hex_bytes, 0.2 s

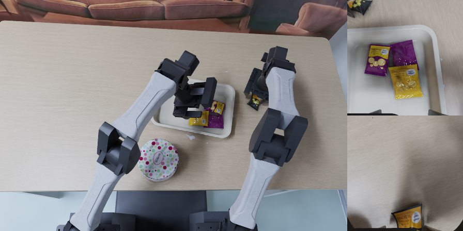R 342 814 438, 14 95 28, 91 -1 -42, 60. L 68 758 367, 51 86 -8, -25 6 -97, 73. Camera 838, 2 91 41, 100 -2 0

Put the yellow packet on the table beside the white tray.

80080080080080080032D8018007FB800800800047
